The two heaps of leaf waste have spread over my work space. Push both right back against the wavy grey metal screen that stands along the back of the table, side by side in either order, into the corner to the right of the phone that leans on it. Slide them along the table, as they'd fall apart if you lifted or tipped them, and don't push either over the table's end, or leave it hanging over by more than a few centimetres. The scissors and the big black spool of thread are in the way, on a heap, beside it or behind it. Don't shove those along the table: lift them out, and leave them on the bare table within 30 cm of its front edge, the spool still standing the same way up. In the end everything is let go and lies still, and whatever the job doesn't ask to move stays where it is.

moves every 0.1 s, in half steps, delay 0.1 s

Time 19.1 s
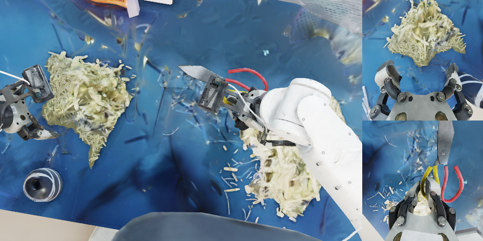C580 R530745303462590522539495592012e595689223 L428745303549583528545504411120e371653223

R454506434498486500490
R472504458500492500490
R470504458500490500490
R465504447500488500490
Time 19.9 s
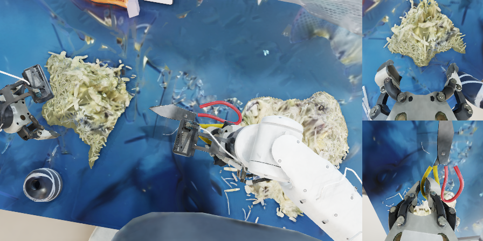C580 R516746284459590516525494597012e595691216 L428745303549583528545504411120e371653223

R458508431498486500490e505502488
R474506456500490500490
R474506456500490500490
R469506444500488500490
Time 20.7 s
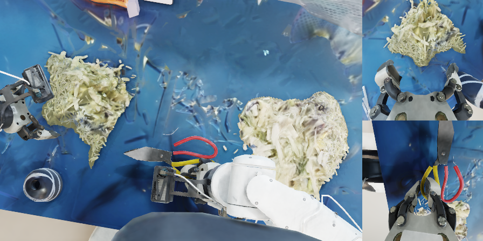C580 R505749264458590510511495599012e595693211 L428745303549583528545504411120e371653223

R460512429500486502490
R472508452500490500490
R474510456498490500490e496502500
R476514460500492500490e496502500
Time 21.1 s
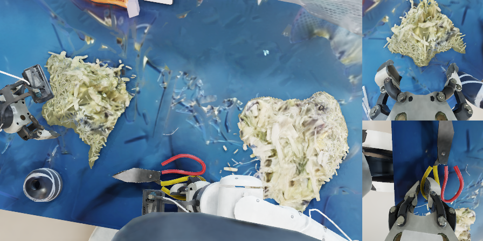C580 R500751254457590507504495600012e593695209 L428745303549583528545504411120e371653223

R474512458500490502490
R481508472498494502490
R488514483498496500490
R493520491
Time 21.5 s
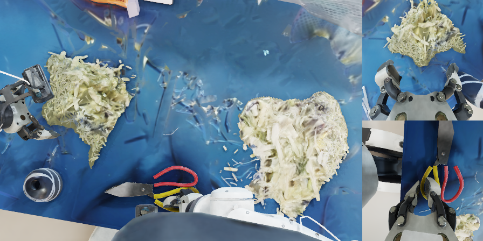C580 R496753248456590504499495600012e593695209 L428745303549583528545504411120e371653223

R495524490500496500490
R495518492
R497516494
R498514496
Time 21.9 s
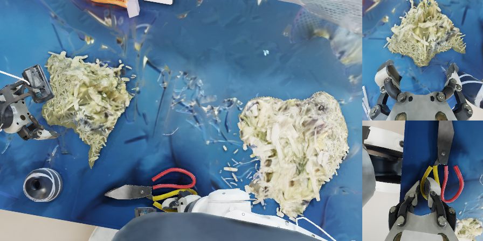C580 R495757247456590504498494600012e592695208 L428745303549583528545504411120e371653223

R498516496
R498514496
R498514496
R498508496
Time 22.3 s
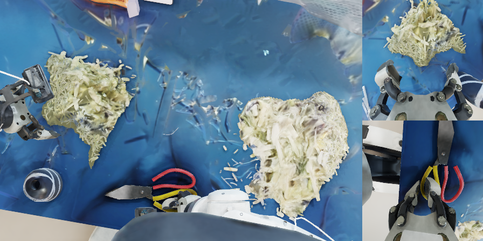C580 R495759247456590504498494600012e592696208 L428745303549583528545504411120e371653223

R498504496
R498502496500500500514
R498502496500500500513
R498500496500500500511
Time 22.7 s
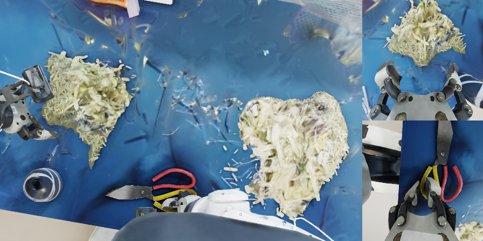C580 R495760247457590504498494600013e592696208 L428745303549583528545504411120e371653223

hold
hold
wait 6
R500466500
R500432500
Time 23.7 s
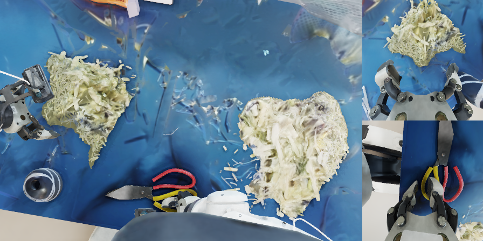C580 R495759246457590504498495600023e592696207 L428745303549583528545504411120e371653223

R527436506500512504540
R557462509500526504540
R560486503500524502540
R558490499500524504540
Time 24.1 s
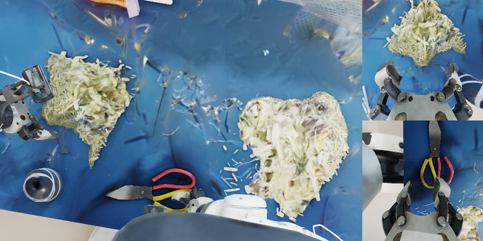C580 R501749247456589508508495600060e598692204 L428745303549583528545504411120e371653223

R570492500500528504540
R568494500498524502540
R566496498498524502524
R570494500500528502511
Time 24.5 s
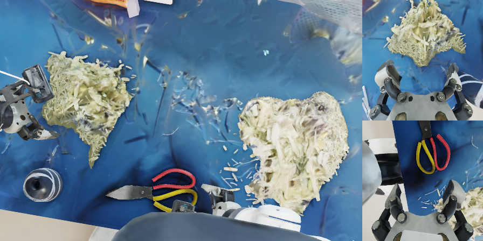C580 R513747247455588516526496596114e608685196 L428745303549583528545504411120e371653223

R568498498500526502500
R566498498500526502500
R574498498500528502500
R566498498500524502500
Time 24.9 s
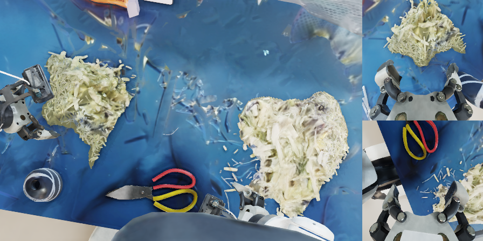C580 R527746247457587526545496589120e617674188 L428745303549583528545504411120e371653223

R568498498500524502500
R572496498502528502500
R570500498502524500500
R566500496500524502500
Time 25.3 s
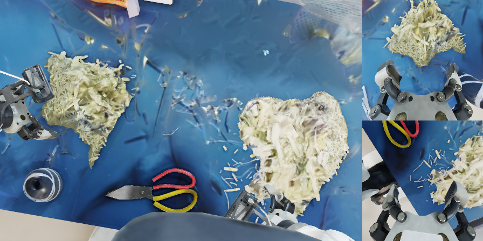C580 R540745247461585534561496579120e624661184 L428745303549583528545504411120e371653223

R572498500500528502500
R568500496500524500500
R568498496502524500500
R568498498502524502500
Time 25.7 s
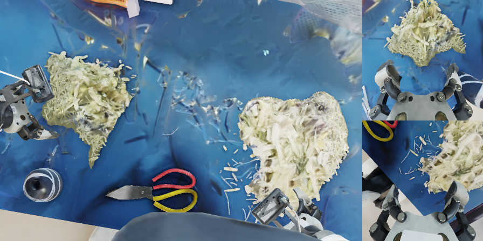C580 R553745247466584542575497566120e627648183 L428745303549583528545504411120e371653223

R564500496500522500500
R544504498500514498500
R534502499500510500500
R534502499500512500500
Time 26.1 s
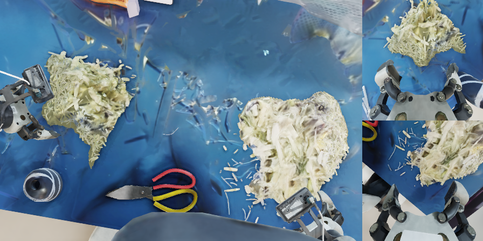C580 R562744247471583547583498555120e629639184 L428745303549583528545504411120e371653223

R536502499502512498500
R528502498502510500500
R524502498500508500500
R522502500500506500500
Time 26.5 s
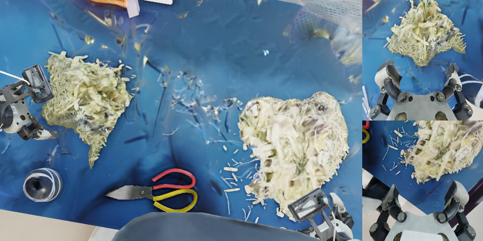C580 R568744247474583550587498549120e629635184 L428745303549583528545504411120e371653223

R520502500500506500500
R520502500500506498500
R520500500500506498500
R516500501
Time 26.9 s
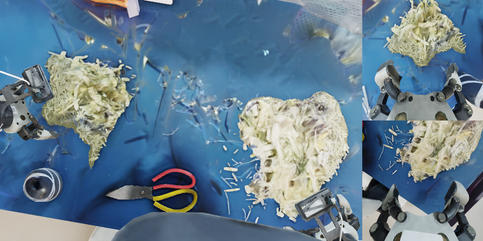C580 R571744247476583551589498545120e629634185 L428745303549583528545504411120e371653223

R510500503
R506500503
R504500504
R504500504
R504500502
hold
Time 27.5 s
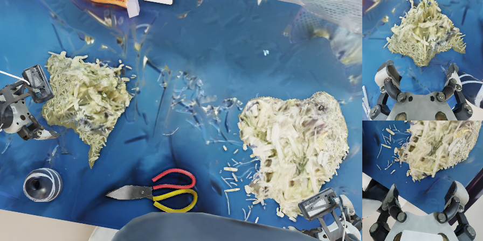C580 R572744247477583551590498544120e629634185 L428745303549583528545504411120e371653223

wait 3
R500530504
R501560506
R500562504
R494558505
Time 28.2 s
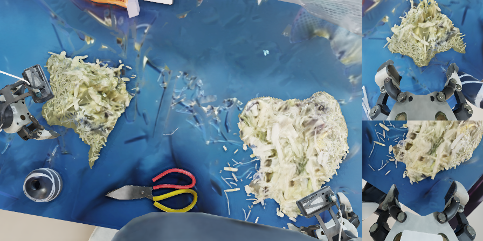C580 R573751248477583552589497545120e629640183 L428745303549583528545504411120e371653223

R491562509
R486544521
R483520534
R483504536
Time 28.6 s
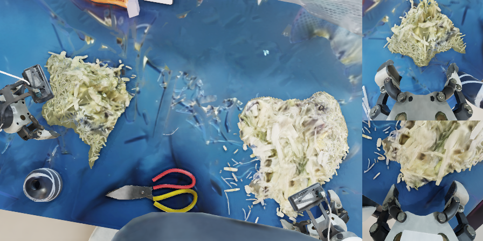C580 R571761250477583551590497544120e627652182 L428745303549583528545504411120e371653223

R487500529
R482498528502508500500
R477498530502512502500
R461498536502520502500
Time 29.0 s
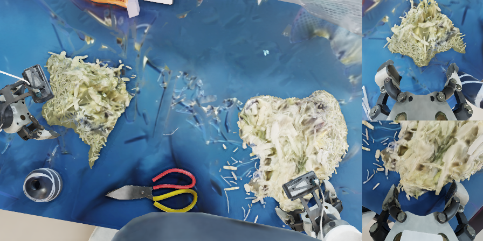C580 R568762256479583552591497541120e624658183 L428745303549583528545504411120e371653223

R457498542500528502500
R446494553500532504500
R449494563502536502500
R466494543504522502500
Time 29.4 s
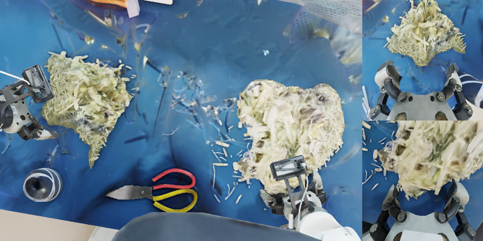C580 R561762265491583555598497521120e618671184 L428745303549583528545504411120e371653223

R472496543502522502500
R479500556500532500500e439572517
R474496548502522504500e447558509
R486498543500522504500
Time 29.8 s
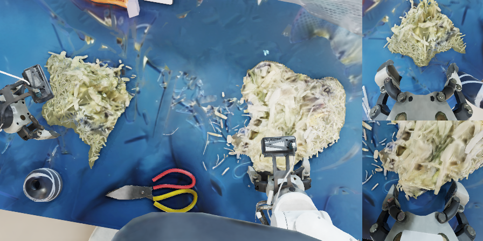C580 R556761275501582557600497503120e609684188 L428745303549583528545504411120e371653223

R498504542498524500500
R495498553502522500500
R495496537502514500500e454536504
R498498526500512500500e455532492
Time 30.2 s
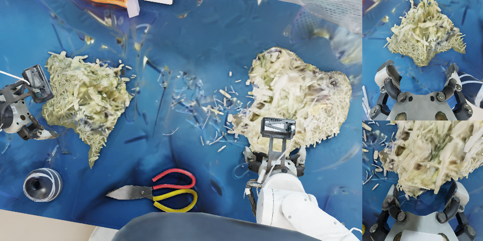C580 R555761283509582556599497489120e602691192 L428745303549583528545504411120e371653223

R502504518498512502500
R504502520500510502500
R506500520500508500500
R504498518500508500500e463520489
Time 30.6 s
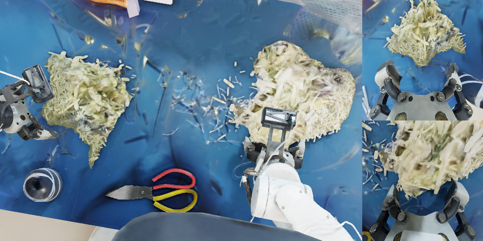C580 R555761287512583555598497482120e595695192 L428745303549583528545504411120e371653223

R503498516500506500500e456524484
R501504508498508502500
R503504510500508500500
R503500508
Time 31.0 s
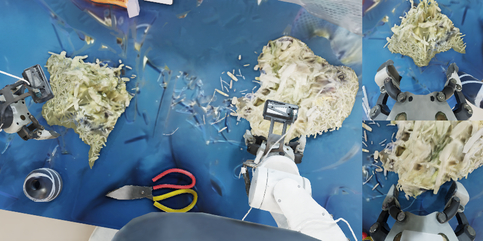C580 R556761290515583554597497478120e589698191 L428745303549583528545504411120e371653223

R500500504e477510486
Re479510486
R497504494
R500502496
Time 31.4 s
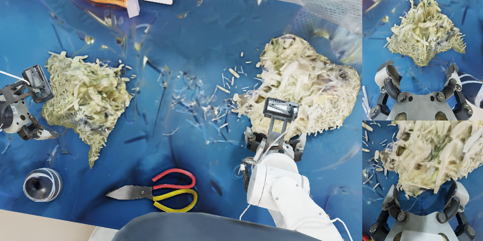C580 R556761291516582555597497476120e586700190 L428745303549583528545504411120e371653223

hold
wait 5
R501498512500504500500
R500500522500510500500
R508498543500518500500e446520525
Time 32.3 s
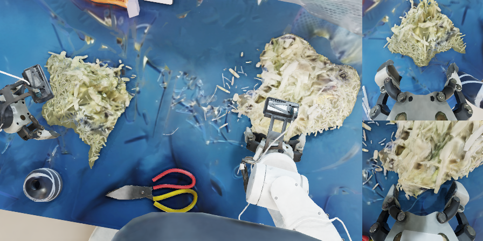C580 R556761292517582554597497474120e585700191 L428745303549583528545504411120e371653223

R511500555500522500500e429524532
R528500542500512502500
R542500522500498502500
R562500503500482498500
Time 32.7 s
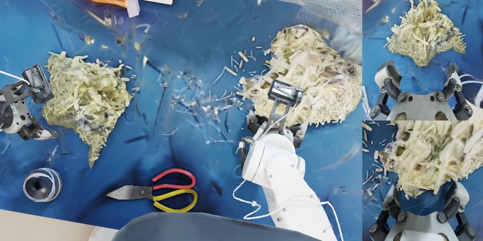C580 R559761300521583552594498466120e578703195 L428745303549583528545504411120e371653223

R570500492500472498500e547484462
R571500488500472498500e549480460
R563502488500476500500
R550500494500482498500
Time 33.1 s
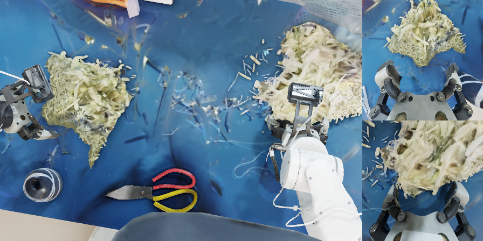C580 R571761299510583555599498485120e586700190 L428745303549583528545504411120e371653223

R542500494500486498500
R532500497500486498500
R532502497500488498500
R526504498500492500500
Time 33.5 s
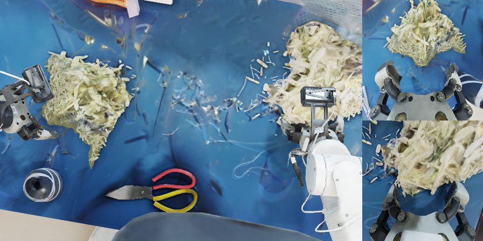C580 R577761299504582556600498496120e593697188 L428745303549583528545504411120e371653223

R524504498500496498500
R520504498500496498500
R518504498500494500500
R518504498498494500500
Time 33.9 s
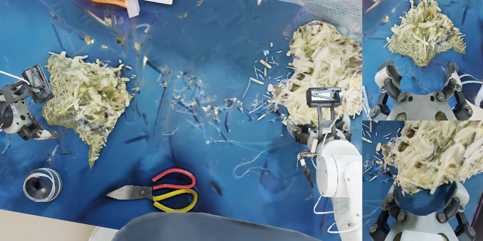C580 R581761299501582557600498501120e595695187 L428745303549583528545504411120e371653223

R516504503
R515502507
R510500505
R506500501
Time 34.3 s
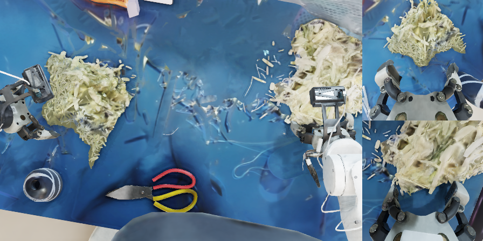C580 R582761299500583556600498503120e596694188 L428745303549583528545504411120e371653223

R506502501
R504500502
R504500502
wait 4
R501484488 L506528495500492500500
R502468478 L511558491500486500500
R498464480 L513562485498486498500
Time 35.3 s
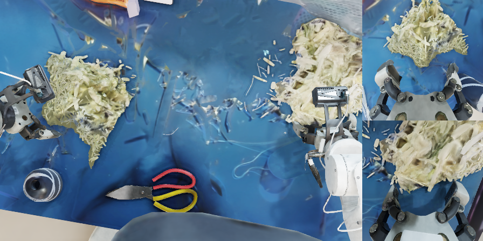C580 R584759298501583556600498503120e597693187 L429749303547583531548505413120e372655222

R498456474 L512550495498492498500
R497444462 L510546505
R497446464 L511542507
R496452458 L517524511
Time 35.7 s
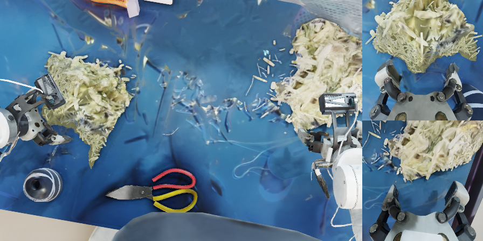C580 R584750292501583556600498502120e601690181 L431759302546583532552504415120e376664221

R498450450 L523512516
R498454452 L523506516
R498456450 L519504512
R497454446 L515502511
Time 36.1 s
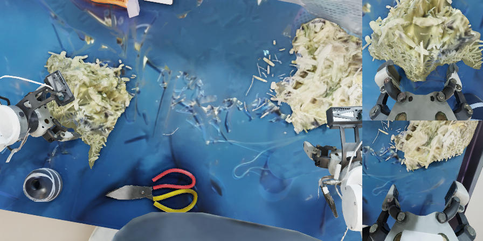C580 R584741283501583556600498503120e605684173 L435762305547583532553503415120e379669222

R498460454 L513500507
R498466458 L521500506
R498466456 L529500508
R498478472 L547500510500498500500
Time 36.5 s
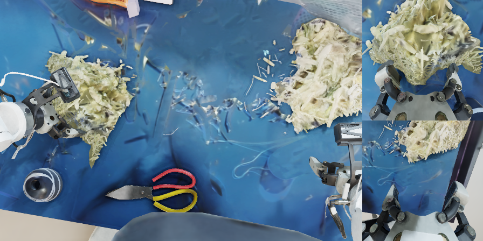C580 R585733274500583556600498503120e607677165 L438762307546583532553504415120e381672223

R497492488 L555500509500496500500
R496498498 L571500508500496498500
R496498500 L577500509500496498500
R496496500 L563500505
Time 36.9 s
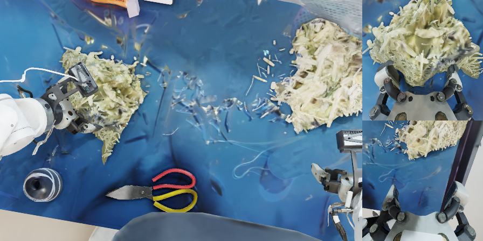C580 R585732272501583556600498503120e607675162 L449762310544583534556504417121e386677225

R496496500 L561500507500498498500
R496498500 L566502514500496500500
L563500509
L559502511498498500500
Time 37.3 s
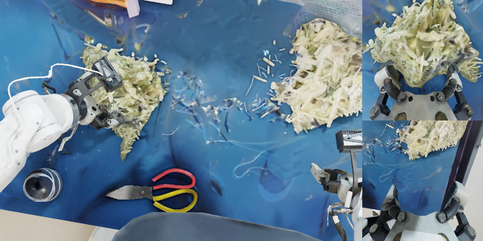C580 R584731272500583556600498503120e607675162 L461762312544582535558504419121e393683227

L564504517498496502500
L559502511
L559504511500498498500
L562506517
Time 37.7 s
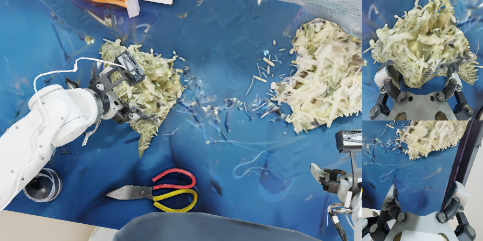C580 R584731272500583556600498503120e607675162 L471761315543583536559504420121e400688230

L557504511498498498500
L557504511
L562506517498496502500
L557506513
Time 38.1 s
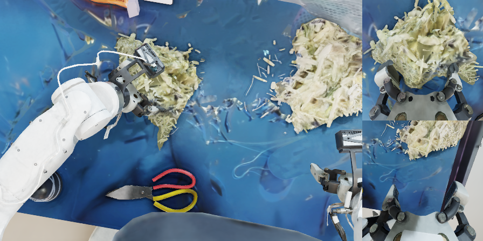C580 R584731272500583556600498503120e607675162 L483761320542582538562504421121e409692235

L557506511
L560508517498498500500
L555506511
L551508512
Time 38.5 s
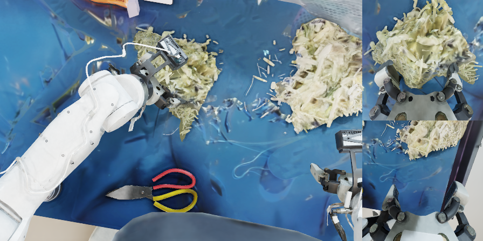C580 R584731272500583556600498503120e607675162 L495761324542582539563504422121e419694240

L547508512
L547508510498498500500
L535508505
L526508504
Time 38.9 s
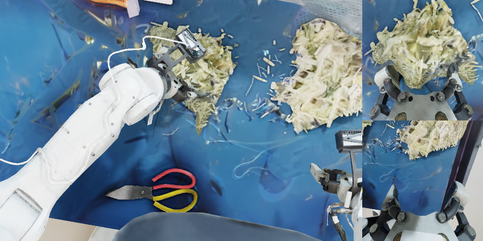C580 R584731272500583556600498503120e607675162 L504761328542582539564504423121e427694244

L522508502
L520508500
L518508498
L514508499
